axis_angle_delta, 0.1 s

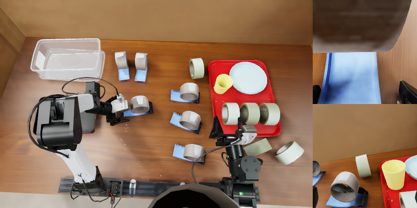R 244 -234 210, 100 9 -2, 8 -97 -22, 93. L 327 175 18, 16 -68 -71, -98 -22 0, 78. Camera 0 13 908, 39 2 -92, 5 -100 0

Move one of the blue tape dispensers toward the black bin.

right position: 0.0 0.0 0.0
left position: -0.1 0.0 0.0; rotation: -0.50 0.85 0.16 0.5; gripper: 7.8
